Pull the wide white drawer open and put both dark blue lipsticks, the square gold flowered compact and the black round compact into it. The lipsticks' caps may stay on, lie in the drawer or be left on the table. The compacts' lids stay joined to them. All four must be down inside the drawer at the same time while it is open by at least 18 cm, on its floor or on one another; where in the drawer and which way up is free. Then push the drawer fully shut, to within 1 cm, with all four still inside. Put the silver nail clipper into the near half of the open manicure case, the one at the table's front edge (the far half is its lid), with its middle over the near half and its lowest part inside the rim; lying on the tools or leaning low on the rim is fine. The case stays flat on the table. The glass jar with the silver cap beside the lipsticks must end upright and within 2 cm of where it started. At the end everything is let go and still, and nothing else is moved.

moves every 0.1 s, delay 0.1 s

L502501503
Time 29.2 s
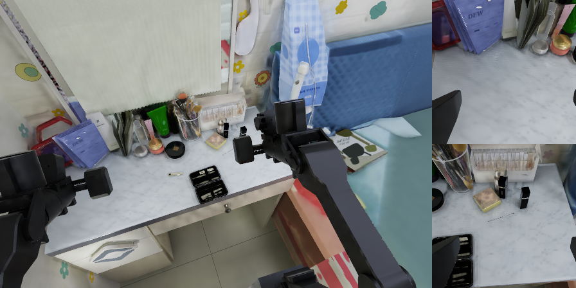C552 R534622354480566572596501526086 L421624321479567572596500528087

L508505510501501499500
L518511520502503497500
L528517528503504495500
L539522534504505494500
L551527536505507492500
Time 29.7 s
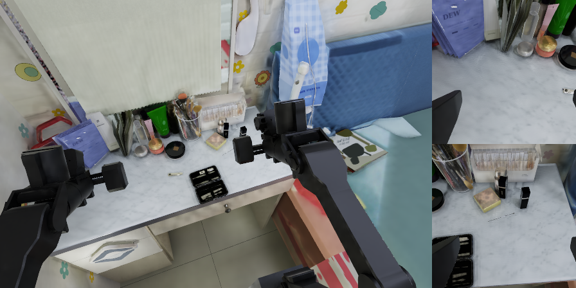C552 R534622353480566572596501526086 L430629330486566574597495523086

L562533534505508491500
L573536530505508490500
L581539522504509489500
L586540511504509488500
L588540500503510487500
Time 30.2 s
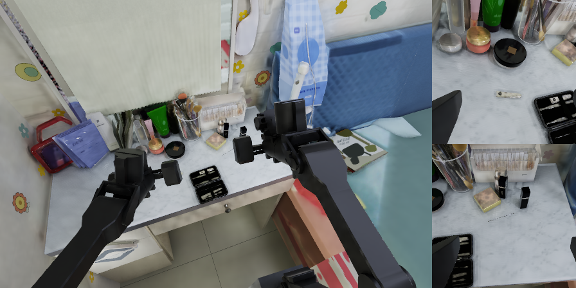C552 R534622353480566572596501526086 L464647344507560579597478508086

L586539489502510487500
L581537479501510487500
L574533473501509488500
L564530469500508488500
L553526468499507490500
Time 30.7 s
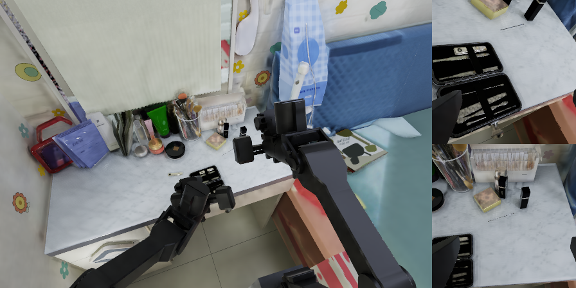C552 R534622353480566572596501526086 L505666335532554578591459492086

L540521470498506492500
L528514477499504494500
L516508486500502496500
L507502495
hold
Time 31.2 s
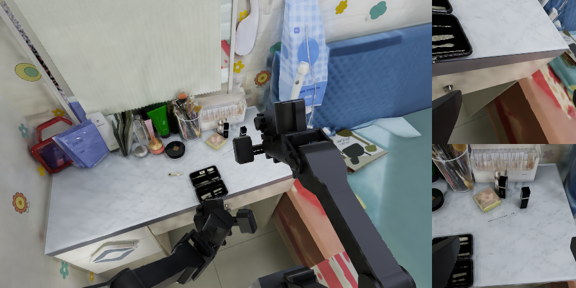C552 R534622353480566572596501526086 L520674324543551574585449486086

hold
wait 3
L500502501500499499500
L501510504499497497500
L503521507498495494500
L503530510497493491500
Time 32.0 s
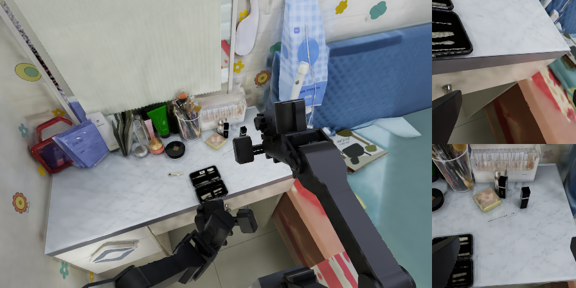C552 R534622353480566572596501526086 L521676325542550575584447489086

L502536511497491489500
L499542509497489488500
L496545506497488487500
L493546503496488486500
L490544500497489486500
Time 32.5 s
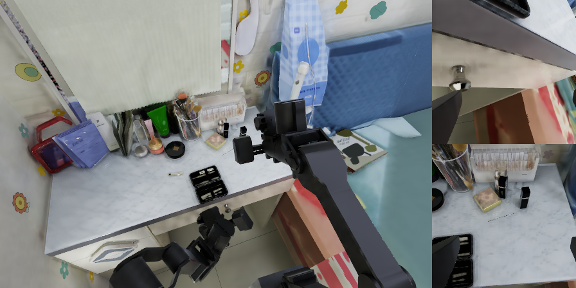C552 R534622353480566572596501526086 L520696330538546580572431506086

L489539498498490488500
L488532496498492490500
L490524496498494492500
L494515497499496494500
L497506499500498497500
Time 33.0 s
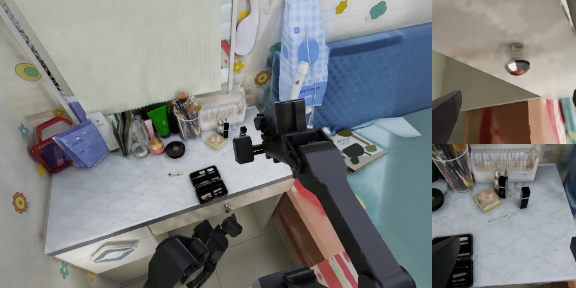C552 R534622353480566572596501526086 L515711328534543584558420518086

hold
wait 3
R500500502
R499501507498500499500
R498502515497499498500
R498504523495499497500
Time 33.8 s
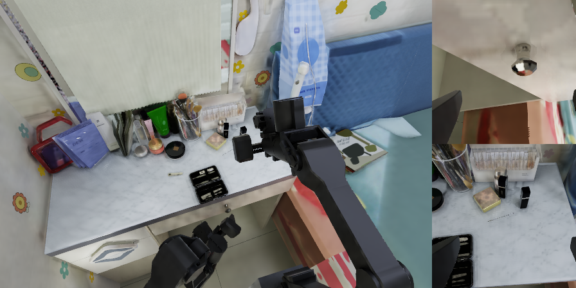C552 R534622355480567571596500526086 L515713328533542584555419519086

R496508529493498497500
R496511535493498496500
R497516539492498496500
R498521542491498496500
R498527543490498496500
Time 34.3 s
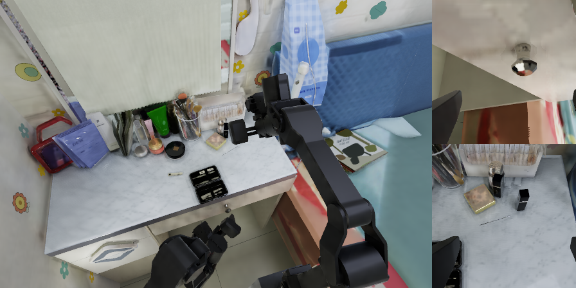C552 R532629372483577561596498529086 L515713328533542584555419519086

R499533542489497496500
R501536541490497497500
R501539538490497497500
R502541534491497498500
R503540528492498498500
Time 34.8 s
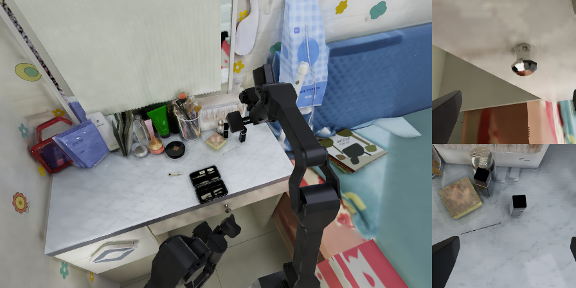C552 R533647392485588545594499534086 L515712328533542584555419519086

R503537523493498498500
R504531517494498498500
R503524512496498499500
R502514507
R500505503
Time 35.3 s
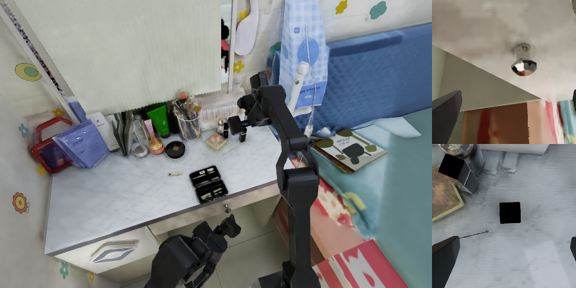C552 R535663400486593535593500537086 L515712328533542584555419519086

hold
hold
hold
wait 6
R498505502499500500460 L501499506501500498460
R497511503499500500460 L502498511503499495460
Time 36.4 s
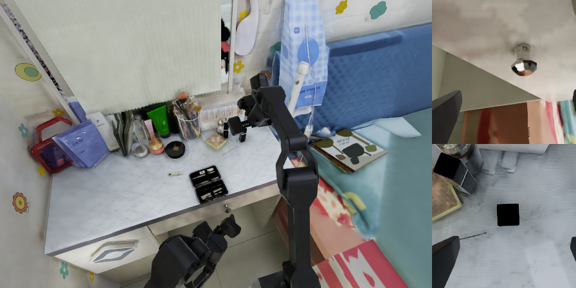C552 R535664401486593535593500537079 L515713328533542585555418519080

R496514503500500500474 L503498515503498495474
R496514503500500500495 L503499514503498496495
R496514504500500500509 L503500514502498497511
R496514504 L503502513502497498500
R496514504 L503502512502497499500
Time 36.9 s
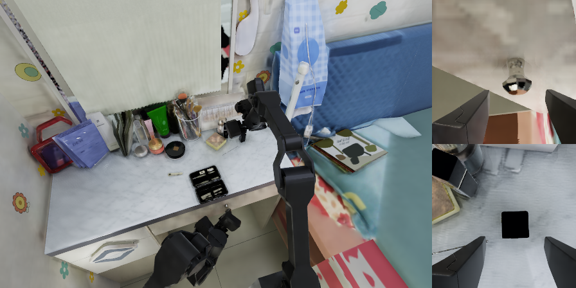C552 R533670402485593535593501538045 L516712335533536587549414516044

R497514505 L502503509
R498513505 L501502506
R498514505 L500501504
R498513505 L500501501500499500461
R498512505 L500500500500499500461
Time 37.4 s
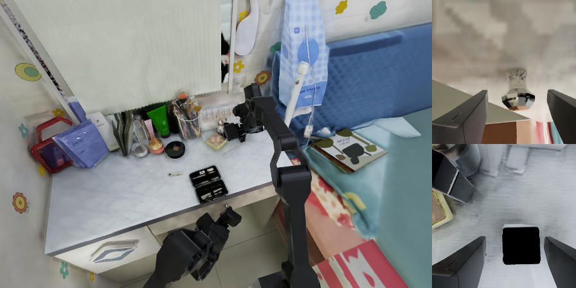C552 R531677405485593534593501538045 L517713339531534589548414517039

R499508504 L501500500500500500476
R499505502 L501500500500500500486
R499502501501500500460 L501499500500500500486
R500501501500500500460 L501500501500500500486
R500501500500500499469 L503500495500502500490
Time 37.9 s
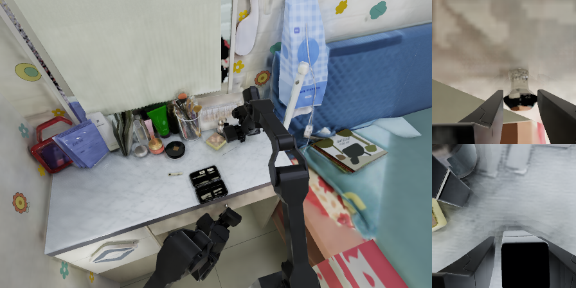C552 R531680406485593535593500538024 L516714339530535589548414517022

R500500500500501500483 L505500489499502500490
R501501500500501500484 L505501485498503500490
R500500500500500500484 L505501484498503499490
R501495497 L506500485499503499490
R500489496 L506501485499503500490
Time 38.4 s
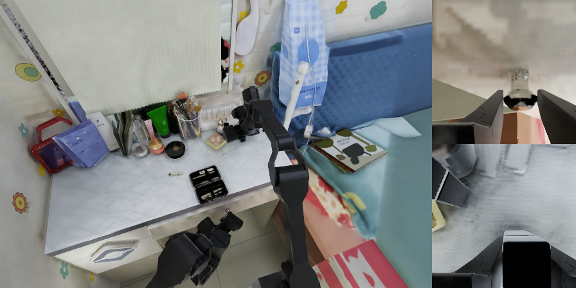C552 R531680406486593535593500537017 L518714334533536587548414517022

R502487494 L505501485498503500490
R502487494 L506500485498503500490
R500492496 L506501484498504500490
R500498499 L506501484498503500490
L506501484498503500490
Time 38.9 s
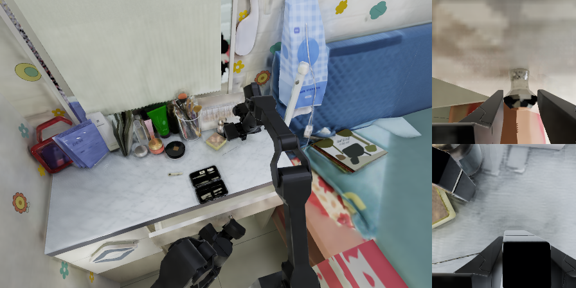C552 R531675404486593535593500537017 L521714327537538585548414517022

L506500484499503499490
L505501484499504500490
L505501485498504500490
L504501489498503500490
L503500493
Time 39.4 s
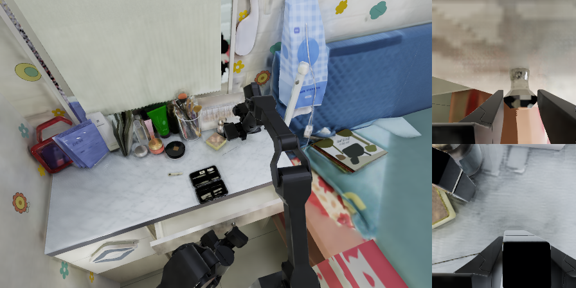C552 R531675404486593535593500537017 L523714320541540582548414517022

L502500496500501500521
L501500497500501500521
L500501497500501500518
L499501498
L496499494498501501500
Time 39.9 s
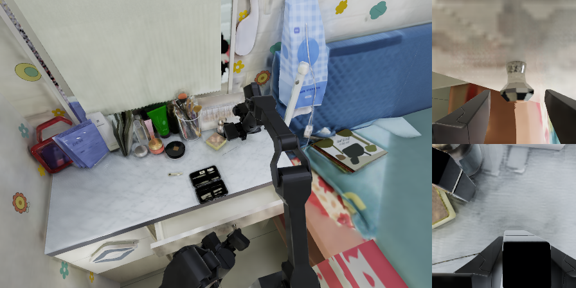C552 R531675404486593535593500537017 L524713318544539581548414516041

L493497490497503500500
L492495489496505501500
L492495489496505503500
L491492492495504505460
L490493493494504507460
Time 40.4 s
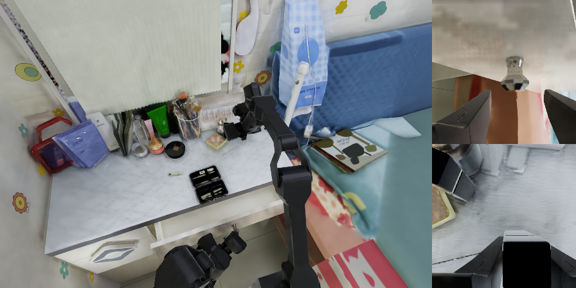C552 R531675404486593535593500537017 L521711314547545576551416518034

L489491496492503509474
L489492497492503511495
L489491498492503512500
L489491498491503513500
L489490499491503513500
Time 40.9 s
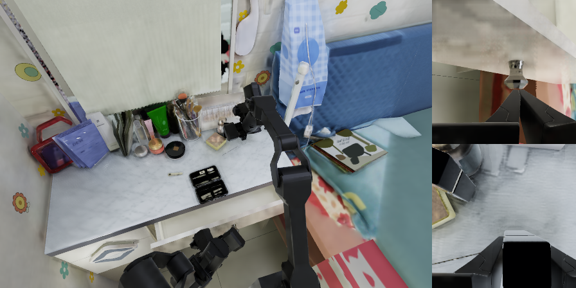C552 R531675404486593535593500537017 L517706312543562566565428525000

L489490499492503512500
L490491499492503512500
L490491499492502511500
L493494499495501508500
L494495499495502507500
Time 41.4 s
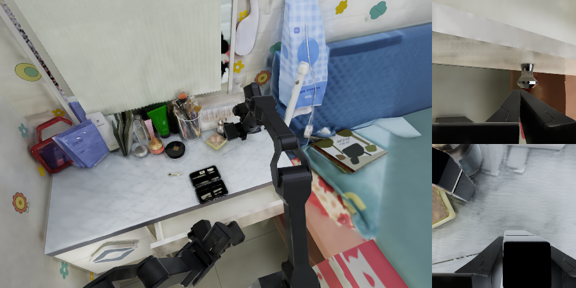C552 R531675404486593535593500537017 L512702311532578554579447530000

L494494499495502508500
L493493499495502508500
L493494499495502507500
L493495500495501507500
L495495499496501506500
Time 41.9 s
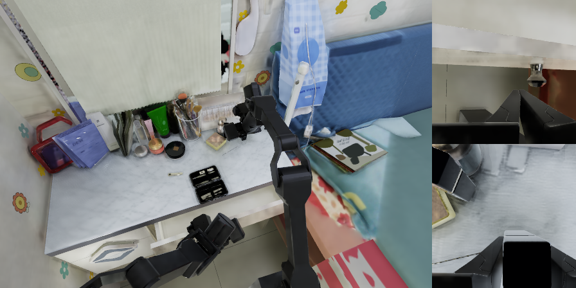C552 R531675404486593535593500537017 L509699311523585546586459532000

L495496499496501505500
L496497500498501504500
L496498500498501504500
L496497500498501504500
L496496499497501504500
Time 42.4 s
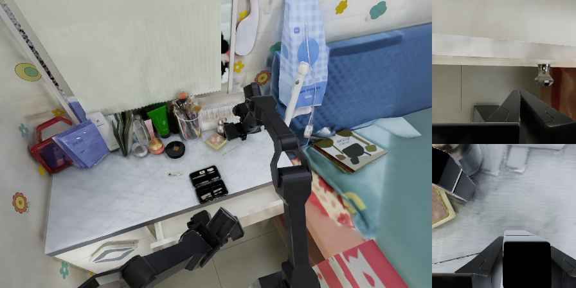C552 R531675404486593535593500537017 L507697311518589542589467532000

L496497499497500504500
L496497500497500504500
L496498499497501504500
L496499499498501503500
L497498499498501503500
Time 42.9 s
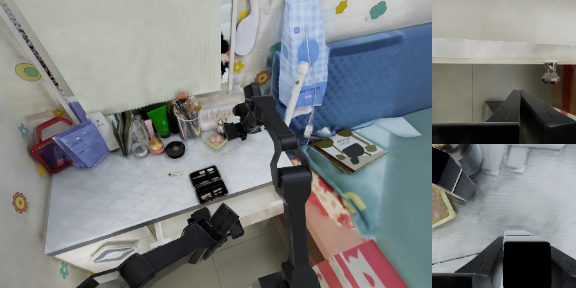C552 R531675404486593535593500537017 L505695310513592537591475532000

L496498500498501504500
L496497500497501504500
L496498499497501504500
L496498499497500504500
L498499499
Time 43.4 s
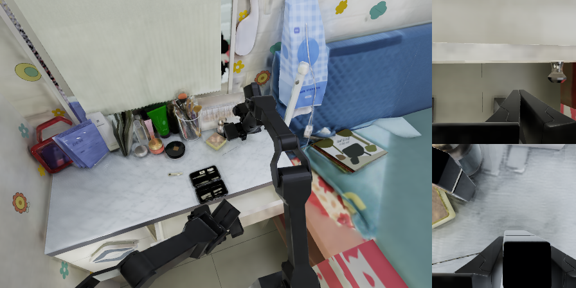C552 R531675404486593535593500537017 L504694310508594533593481532000

hold
hold
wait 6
R500499494 L494500503499502501500
R501498488 L489500506498503502500
R502498486 L487500508497503503500
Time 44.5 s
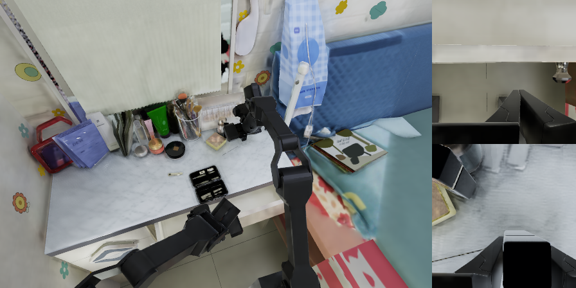C552 R531675403486593535593500537017 L503693310506595531593483532000

R501497486 L487500508497503503500
R501498491 L492499505498502502500
R501499491 L492499504498502502500
R502498489 L491500505498503502500
R501499492 L493500504
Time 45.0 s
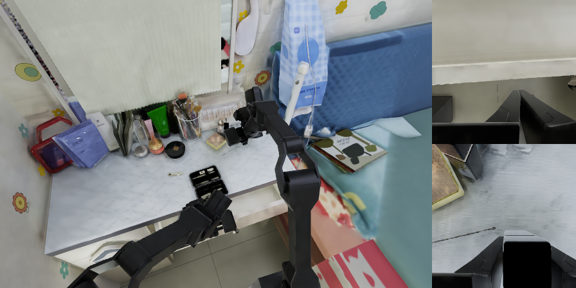C552 R532674396486593535593500538017 L497693313503596526595489528000

R501499492 L492500505498502502500
R501499488 L490499506497502502500
R501499491 L492499505
R501499491 L493499505499502501500
R501498489 L491500506498503502500
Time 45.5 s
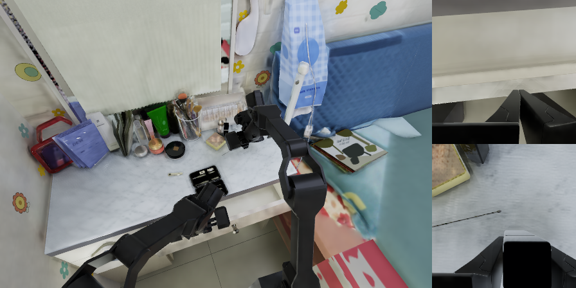C552 R532674392486593535593500538017 L492693316501597523597493525000

R502499492 L493499505498502502500
R501499492 L492500504498502502500
R502499488 L490502505498502502500
R502499485 L487504507498502502500
R502499486 L488505505498503502500
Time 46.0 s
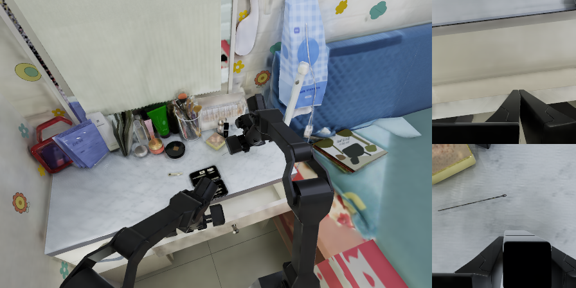C552 R533673386486593535593500538017 L487694318499598519598497521000

R501499486 L490508503498502502500
R501499486500501500490 L491510502
R502499485 L492512500
R502499486 L494513499
R502500486 L494513499
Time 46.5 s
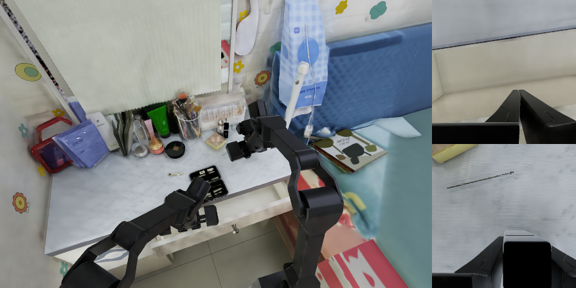C552 R533673379486593535593500537017 L483699319497599517598500519000

R502500486 L495513499
R502500485 L497512495499501500500
R502500486500501500490 L498511492
R502500486 L502507489498500500500
R502500486 L504504486
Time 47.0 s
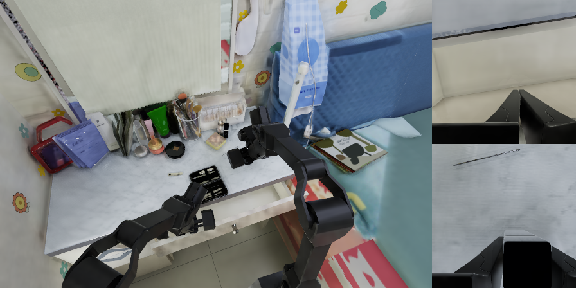C552 R534673372486593535593500537017 L481704318497598517598500519000

R502500485 L505502483
R501500485 L506502482497501499500
R502501486 L505502483497500499500
R502501486499501500490 L505502484
R502500485 L505502484498500500500
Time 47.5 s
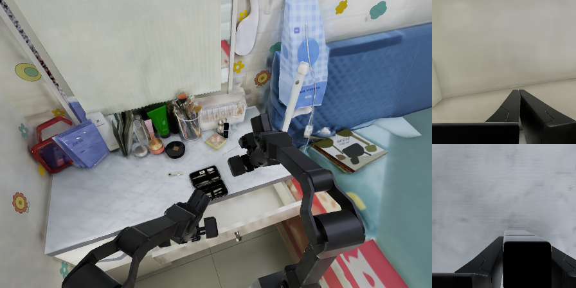C552 R535673365486593535593500536017 L483705311498599515598499519000

R501499485 L504502483497501500500
R502501485 L504501483497500500500
R502501486 L505501484
R502499486 L505501484498500500500
R502500486500501500490 L505501484
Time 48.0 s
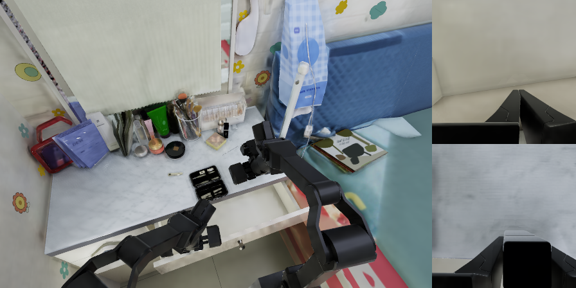C552 R536673357486593534593501536017 L486705303498599512598500519000

R502500486 L505501484497500500500
R502500486 L505501484
R502500486 L505501484497500499500
R501500486 L505501484
R502500486501501499490 L505500484
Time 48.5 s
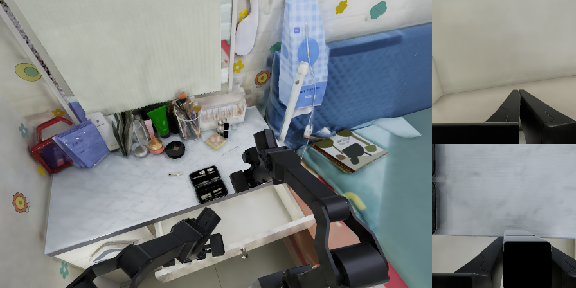C552 R536673350486593534594501535017 L488705297498600510598500519000

R502501485 L504500484498500500500
R502500486 L505501484
R501500486 L505501485497500500500
R501500485499501500490 L505500485
R501500486 L505500487
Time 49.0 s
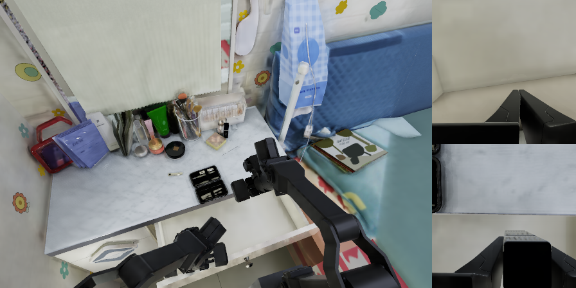C552 R537673343488593535594500534017 L490705289499600507598500519000

R502501491 L502500492
R502500492 L501500494499500499500
R501500491 L501500496
R501500491 L501500497
R501500492 L499497499
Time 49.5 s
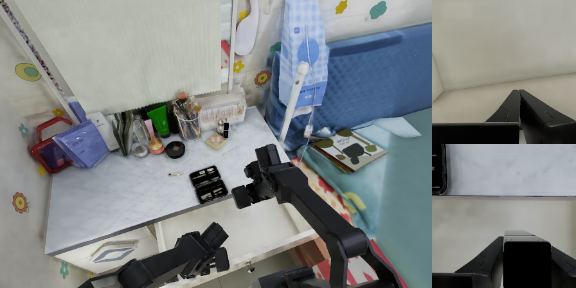C552 R537673338488593535594500533017 L491705286499600506598500519000

R501500492 L498495501
R502500493 L498493502
R502500493 L499493503
R501500494 L499494503
R500500495 L499495503
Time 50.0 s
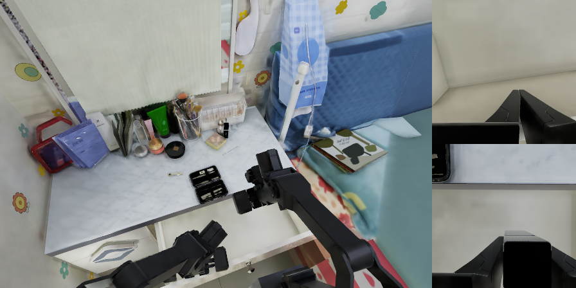C552 R538673334488593535594500533017 L490703286499600504598500519000

R501500495 L500495503
R501500495 L500495502
R501501495 L499495502
R501500496 L499495502
R501499497 L499496502
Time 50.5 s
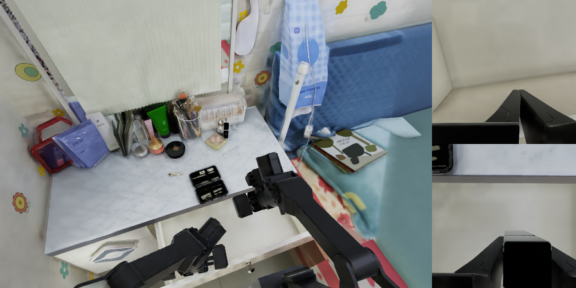C552 R538673332488593535594500533017 L490701287499600504598500519000

L500497502
L500496502
L499495502
L499495502
L499495502
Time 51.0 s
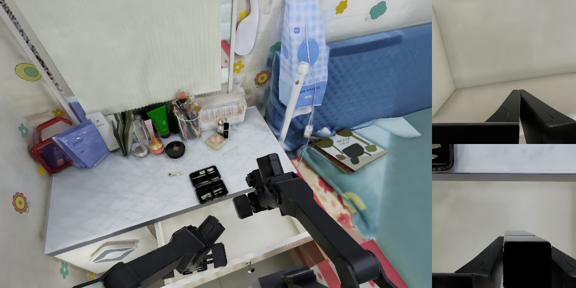C552 R538673331488593535594500533017 L489699288499600504598500519000

L500495503
L500496502
L500498501
L500499500
hold
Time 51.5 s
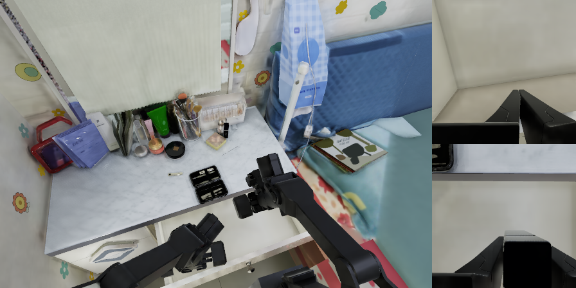C552 R538673331488593535594500533017 L489697289499600505598500519000

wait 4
R497505499500501500490 L496497503500500500529
R493510498 L491494505500500500529
R491512497 L489492506500500500523
R491512497 L489492505
R491512497 L489492505
R492512496 L488492505
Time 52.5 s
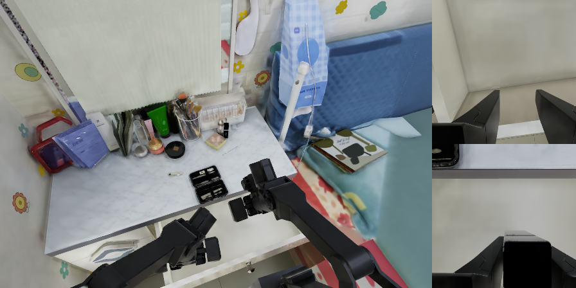C552 R535677330488593535595500532017 L484694291499600504598500519027

R491512497 L488492506
R491512497 L488492505
R491512497 L489492506
R491512496 L489493505
R492512497 L489492506
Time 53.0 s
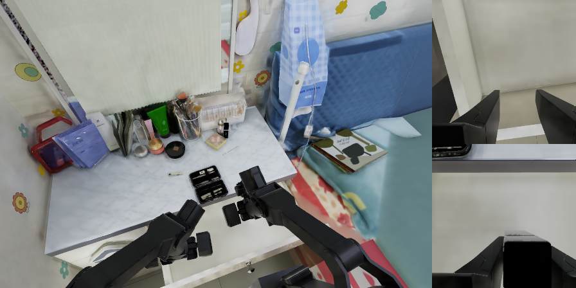C552 R530683328489593535595499532017 L479691293499600504598500519027

R492512497 L488492506
R491512497 L488492506501501501500
R491511497 L489493506
R491512497 L490493508501503500500
R491512497 L490492509501503500500
